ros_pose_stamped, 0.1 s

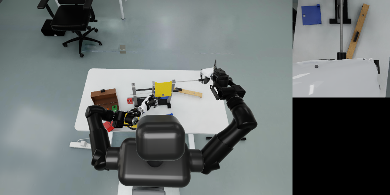R 522 -322 298, 0 33 -94, 99 11 4, 18, tips -54 119 196, -56 174 188, -64 128 153, -84 130 144, -104 131 134. L 431 -44 228, 43 -77 48, 81 8 -58, 22, tips 38 129 191, 44 180 195, 56 130 159, 76 134 150, 96 137 141. Camera -93 30 1190, 47 2 -88, 3 -100 -1
right_pose: {position: {x: 0.5219, y: -0.3223, z: 0.2984}, orientation: {x: -0.655, y: -0.737, z: -0.125, w: 0.109}}
right_gripper: {position: 0.0176}
right_thumb: {thumb_x: -0.0540, thumb_y: 0.1185, thumb_z: 0.1959}
right_index: {index_x: -0.0559, index_y: 0.1738, index_z: 0.1876}
right_middle: {middle_x: -0.0635, middle_y: 0.1283, middle_z: 0.1526}
right_ring: {ring_x: -0.0840, ring_y: 0.1305, ring_z: 0.1443}
right_little: {little_x: -0.1035, little_y: 0.1309, little_z: 0.1339}
left_pose: {position: {x: 0.4307, y: -0.0435, z: 0.2283}, orientation: {x: 0.086, y: 0.504, z: -0.671, w: 0.537}}
left_gripper: {position: 0.0216}
left_thumb: {thumb_x: 0.0383, thumb_y: 0.1286, thumb_z: 0.1911}
left_index: {index_x: 0.0445, index_y: 0.1799, index_z: 0.1953}
left_middle: {middle_x: 0.0556, middle_y: 0.1304, middle_z: 0.1590}
left_ring: {ring_x: 0.0757, ring_y: 0.1343, ring_z: 0.1501}
left_little: {little_x: 0.0956, little_y: 0.1375, little_z: 0.1410}

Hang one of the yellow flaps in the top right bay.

right_pose: {position: {x: 0.5220, y: -0.3224, z: 0.2985}, orientation: {x: -0.655, y: -0.737, z: -0.125, w: 0.110}}
right_gripper: {position: 0.0000}
right_thumb: {thumb_x: -0.0538, thumb_y: 0.1179, thumb_z: 0.1960}
right_index: {index_x: -0.0559, index_y: 0.1734, index_z: 0.1877}
left_pose: {position: {x: 0.4245, y: -0.0463, z: 0.2250}, orientation: {x: 0.086, y: 0.502, z: -0.674, w: 0.536}}
left_gripper: {position: 0.0280}
left_thumb: {thumb_x: 0.0382, thumb_y: 0.1292, thumb_z: 0.1909}
left_index: {index_x: 0.0446, index_y: 0.1793, index_z: 0.1954}
